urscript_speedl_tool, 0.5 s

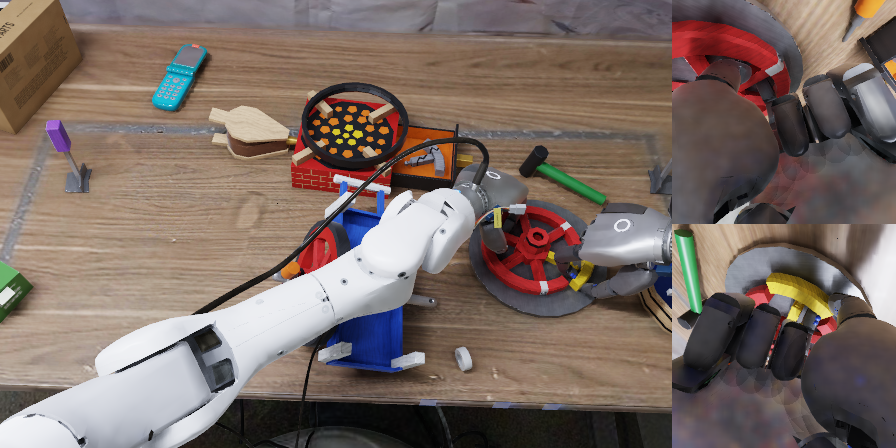R 359 828 464, -4 100 6, 57 8 -82, 13, tips -48 -149 236, -46 -170 235, -21 -141 139, -5 -146 136, 10 -155 126. L 265 829 542, 19 98 2, 31 -7 95, 10, tips -41 153 223, -43 172 223, -19 147 133, 3 148 132, 18 156 121. Camera 848, 1 83 56, 100 -1 0

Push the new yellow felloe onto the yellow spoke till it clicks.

speedl(in_tool([-0.005, -0.023, 0.001, 0.00, 0.00, 0.00]), a=5) # right
rq_move(255) # right
set_thumb([0.000, 0.000, 0.000]) # right
set_index([0.000, 0.000, 0.000]) # right
set_middle([0.000, 0.000, 0.000]) # right
set_ring([0.000, 0.000, 0.000]) # right
set_little([0.000, 0.000, 0.000]) # right
speedl(in_tool([0.000, 0.000, 0.000, 0.00, 0.00, 0.00]), a=5) # left
rq_move(255) # left
set_thumb([0.000, 0.000, 0.000]) # left
set_index([0.000, 0.000, 0.000]) # left
set_middle([0.000, 0.000, 0.000]) # left
set_ring([0.000, 0.000, 0.000]) # left
set_little([0.000, 0.000, 0.000]) # left
